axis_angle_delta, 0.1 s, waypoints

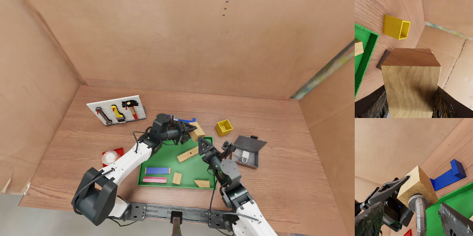R 301 -95 237, 87 44 -23, 2 -50 -87, 65. L 362 -46 213, 34 -87 -35, 37 -22 90, 48. Camera 62 10 881, 48 3 -87, 8 -100 1

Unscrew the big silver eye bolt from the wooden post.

right position: -0.2 0.1 -0.7; rotation: 0.26 0.88 0.40 1.2; gripper: 6.6
left position: 0.0 0.0 0.1; rotation: -0.77 -0.36 -0.53 0.5; gripper: 0.4
